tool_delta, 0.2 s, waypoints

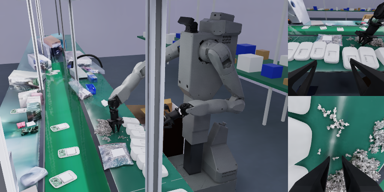R -204 870 1645, 7 99 -11, -85 1 -53, 33. L 94 744 1503, -87 36 -33, -36 1 93, 89. Camera 883, 0 34 94, 100 0 0

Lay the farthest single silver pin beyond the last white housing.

R500500500500500500501 L503500500
